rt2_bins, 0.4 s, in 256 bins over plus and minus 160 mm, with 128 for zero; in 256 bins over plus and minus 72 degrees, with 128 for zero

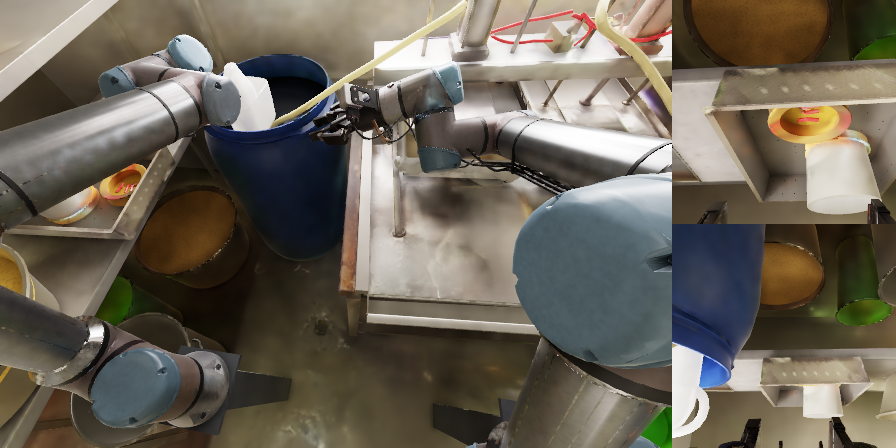R 573 162 257, 3 91 -41, -100 3 0, 45. L 550 620 262, 3 81 -58, -100 4 1, 88. Camera 54 2 703, 50 14 -86, 15 -99 -7

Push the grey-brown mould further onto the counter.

1 128 128 128 128 128 128 124 128 128 128 128 128 128 1
